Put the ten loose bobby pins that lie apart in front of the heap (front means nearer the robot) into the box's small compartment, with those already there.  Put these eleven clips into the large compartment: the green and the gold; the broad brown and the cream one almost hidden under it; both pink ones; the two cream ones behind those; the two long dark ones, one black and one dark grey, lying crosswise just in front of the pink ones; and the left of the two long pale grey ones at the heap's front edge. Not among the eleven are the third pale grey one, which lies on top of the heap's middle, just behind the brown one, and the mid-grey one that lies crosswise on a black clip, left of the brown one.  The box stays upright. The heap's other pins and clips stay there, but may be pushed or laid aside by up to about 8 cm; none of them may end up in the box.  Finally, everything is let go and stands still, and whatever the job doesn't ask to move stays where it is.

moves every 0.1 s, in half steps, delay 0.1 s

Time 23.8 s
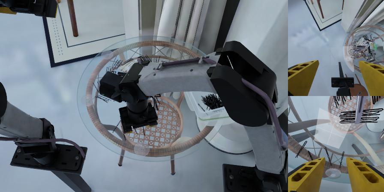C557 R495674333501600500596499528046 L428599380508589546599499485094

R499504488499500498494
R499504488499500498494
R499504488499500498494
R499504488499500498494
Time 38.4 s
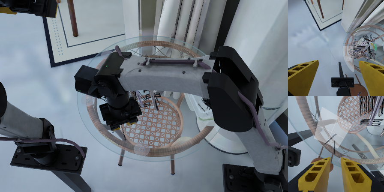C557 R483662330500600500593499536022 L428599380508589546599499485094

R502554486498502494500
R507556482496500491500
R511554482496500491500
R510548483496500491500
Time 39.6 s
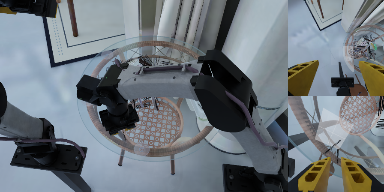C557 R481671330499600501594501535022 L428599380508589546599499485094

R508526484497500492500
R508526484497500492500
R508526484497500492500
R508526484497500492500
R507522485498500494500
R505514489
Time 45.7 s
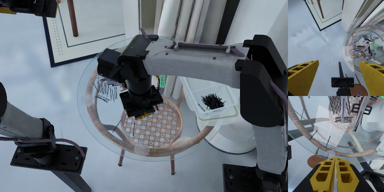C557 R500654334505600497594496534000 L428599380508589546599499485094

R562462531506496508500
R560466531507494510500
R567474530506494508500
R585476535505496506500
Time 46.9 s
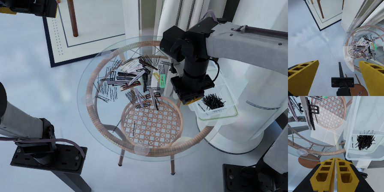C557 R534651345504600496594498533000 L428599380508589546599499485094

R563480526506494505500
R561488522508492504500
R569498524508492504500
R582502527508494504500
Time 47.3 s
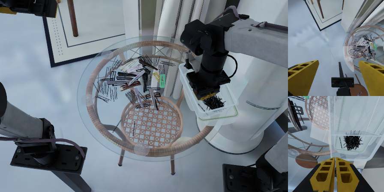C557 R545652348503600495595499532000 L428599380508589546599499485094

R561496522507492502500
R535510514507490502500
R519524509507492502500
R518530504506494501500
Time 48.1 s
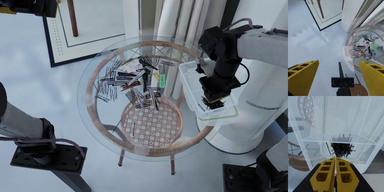C557 R554661351501600498594500535000 L428599380508589546599499485094

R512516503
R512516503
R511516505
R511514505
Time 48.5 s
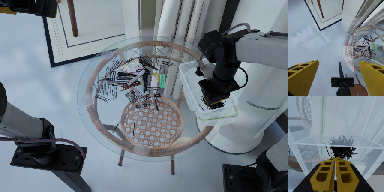C557 R554664351501600498594500535000 L428599380508589546599499485094

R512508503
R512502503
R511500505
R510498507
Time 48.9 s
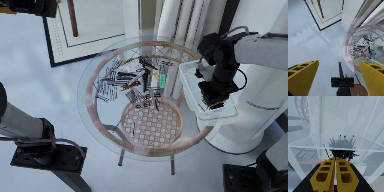C557 R554666351501600497593500535000 L428599380508589546599499485094

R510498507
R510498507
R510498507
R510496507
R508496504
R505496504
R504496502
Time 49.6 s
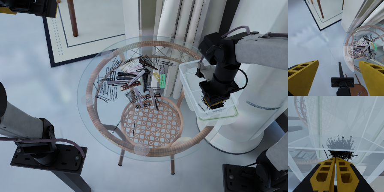C557 R555666351501600497594500535000 L428599380508589546599499485094

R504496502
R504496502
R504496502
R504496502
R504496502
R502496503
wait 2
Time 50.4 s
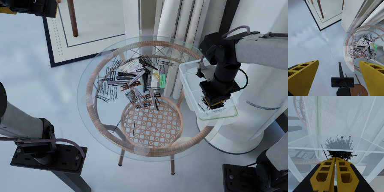C557 R556666352502600498593499536000 L428599380508589546599499485094

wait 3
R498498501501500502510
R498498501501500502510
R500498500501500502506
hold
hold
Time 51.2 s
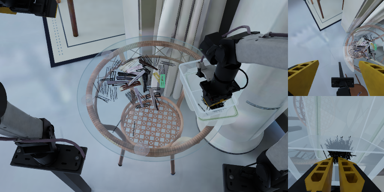C557 R556666352502600498593499536010 L428599380508589546599499485094

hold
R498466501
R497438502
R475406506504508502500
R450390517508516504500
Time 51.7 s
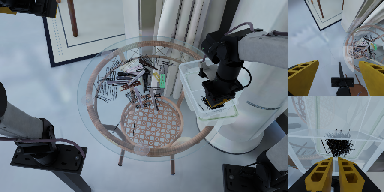C557 R557661350503600495593499536010 L428599380508589546599499485094

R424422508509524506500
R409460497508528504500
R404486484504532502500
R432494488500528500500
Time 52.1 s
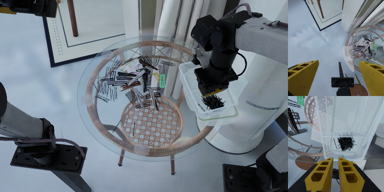C557 R547650350501600500596499529010 L428599380508589546599499485094

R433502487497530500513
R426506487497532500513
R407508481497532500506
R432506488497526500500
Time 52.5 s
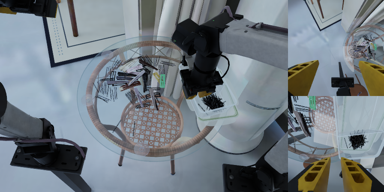C557 R536650348501600500598499518022 L428599380508589546599499485094

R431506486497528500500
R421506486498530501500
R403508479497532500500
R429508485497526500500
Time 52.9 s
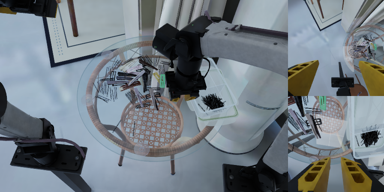C557 R525650345501600500600499508022 L428599380508589546599499485094

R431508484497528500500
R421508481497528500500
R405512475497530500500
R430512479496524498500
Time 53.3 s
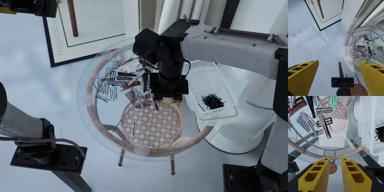C557 R514651344500600501600500497022 L428599380508589546599499485094

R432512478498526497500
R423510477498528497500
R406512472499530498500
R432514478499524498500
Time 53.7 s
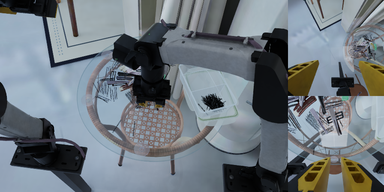C557 R502652341501600500599499487022 L428599380508589546599499485094

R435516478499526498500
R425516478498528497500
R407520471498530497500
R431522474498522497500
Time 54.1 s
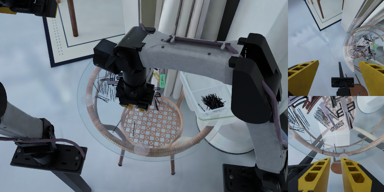C557 R491652339500600500597500476022 L428599380508589546599499485094

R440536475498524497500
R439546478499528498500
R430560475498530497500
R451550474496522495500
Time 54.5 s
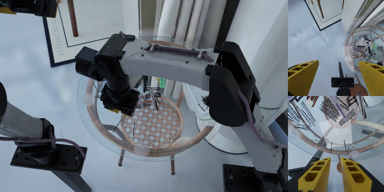C557 R482656337500600500594500465022 L428599380508589546599499485094

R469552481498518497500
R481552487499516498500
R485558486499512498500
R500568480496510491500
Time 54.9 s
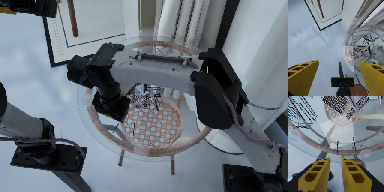C557 R476662336498600501591502458022 L428599380508589546599499485094

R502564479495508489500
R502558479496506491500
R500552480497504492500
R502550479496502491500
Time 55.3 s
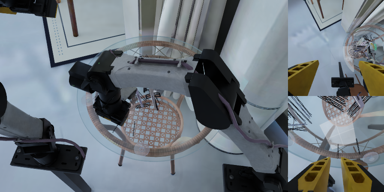C557 R476667336499600501589502455022 L428599380508589546599499485094

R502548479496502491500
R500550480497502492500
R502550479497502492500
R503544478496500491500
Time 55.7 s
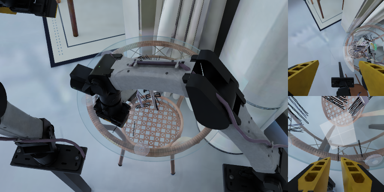C557 R476670336498600501589502454022 L428599380508589546599499485094

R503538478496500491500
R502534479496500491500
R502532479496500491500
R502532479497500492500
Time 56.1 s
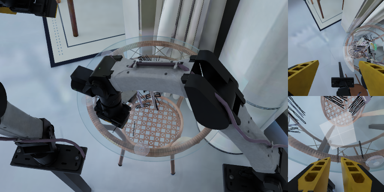C557 R476671336499600501589502454022 L428599380508589546599499485094

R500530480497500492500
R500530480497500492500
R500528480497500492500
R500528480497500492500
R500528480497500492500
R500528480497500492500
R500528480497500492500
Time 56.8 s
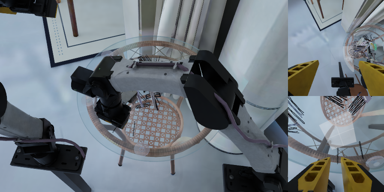C557 R476671336499600501589501454022 L428599380508589546599499485094

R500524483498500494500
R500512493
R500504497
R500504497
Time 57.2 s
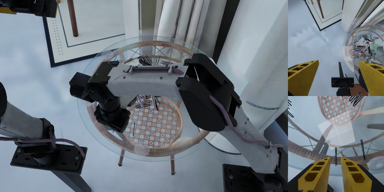C557 R476674334502600500589499454022 L428599380508589546599499485094

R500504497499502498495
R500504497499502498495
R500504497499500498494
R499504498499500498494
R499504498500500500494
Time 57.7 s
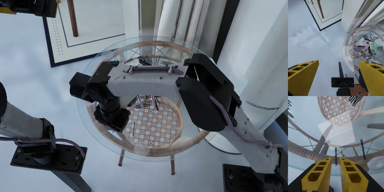C557 R476674334502600500589499454015 L428599380508589546599499485094

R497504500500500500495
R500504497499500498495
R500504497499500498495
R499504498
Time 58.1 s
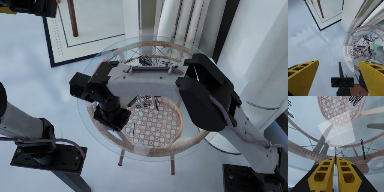C557 R476674334502600500589499454003 L428599380508589546599499485094

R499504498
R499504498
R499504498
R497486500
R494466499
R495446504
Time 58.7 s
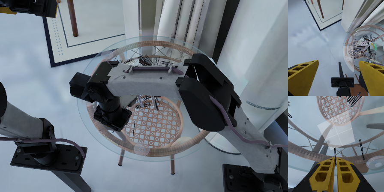C557 R477674334503600499589497454002 L428599380508589546599499485094

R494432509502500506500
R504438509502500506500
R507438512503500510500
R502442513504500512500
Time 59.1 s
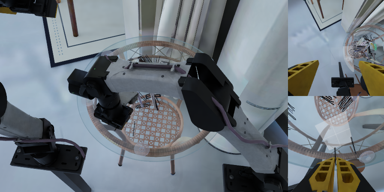C557 R478669333507600498588493454002 L428599380508589546599499485094

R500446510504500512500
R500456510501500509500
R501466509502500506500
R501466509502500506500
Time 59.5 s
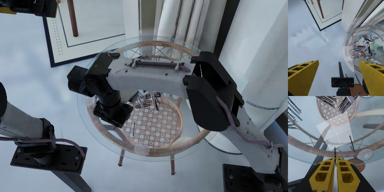C557 R478667333505600499589495454002 L428599380508589546599499485094

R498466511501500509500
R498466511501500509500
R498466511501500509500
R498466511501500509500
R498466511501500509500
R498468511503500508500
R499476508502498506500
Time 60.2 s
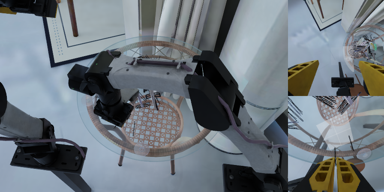C557 R479665334504600499589496454002 L428599380508589546599499485094

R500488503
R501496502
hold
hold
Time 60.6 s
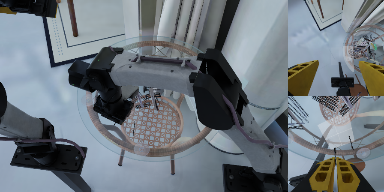C557 R478663334502600499589498454002 L428599380508589546599499485094

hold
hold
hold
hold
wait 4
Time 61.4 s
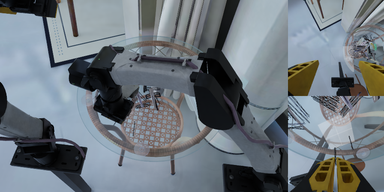C557 R478662335501600499589498455002 L428599380508589546599499485094

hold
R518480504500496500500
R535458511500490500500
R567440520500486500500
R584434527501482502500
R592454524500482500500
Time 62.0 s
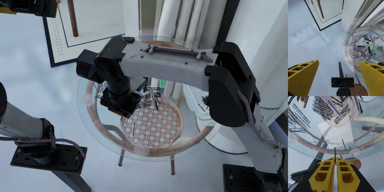C557 R486655337501600499591498458002 L428599380508589546599499485094

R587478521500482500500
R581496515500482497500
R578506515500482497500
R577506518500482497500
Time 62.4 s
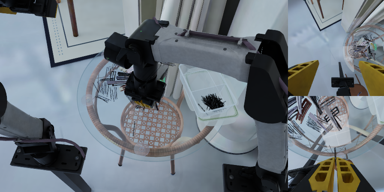C557 R502649340501600499593498463002 L428599380508589546599499485094

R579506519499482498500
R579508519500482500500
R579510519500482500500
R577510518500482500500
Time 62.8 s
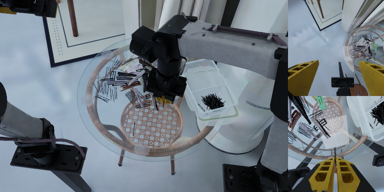C557 R516648343502600499595498469002 L428599380508589546599499485094

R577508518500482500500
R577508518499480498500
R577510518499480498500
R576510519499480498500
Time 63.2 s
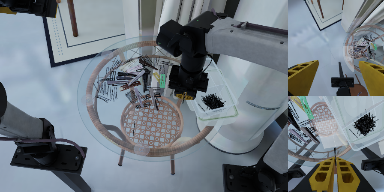C557 R531648346501600499596498474002 L428599380508589546599499485094

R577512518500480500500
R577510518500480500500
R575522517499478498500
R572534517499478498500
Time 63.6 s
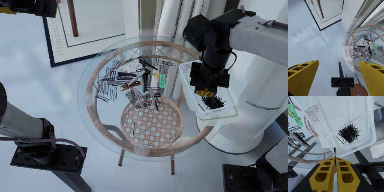C557 R545648349501600499598499479002 L428599380508589546599499485094

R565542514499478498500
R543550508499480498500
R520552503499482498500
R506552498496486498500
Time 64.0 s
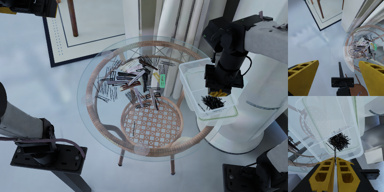C557 R555653352500600500599500486002 L428599380508589546599499485094

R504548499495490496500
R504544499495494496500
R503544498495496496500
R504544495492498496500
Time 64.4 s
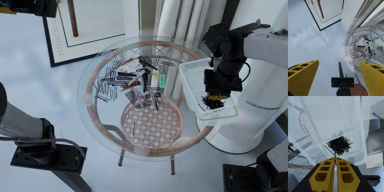C557 R555658352499600502600501491002 L428599380508589546599499485094

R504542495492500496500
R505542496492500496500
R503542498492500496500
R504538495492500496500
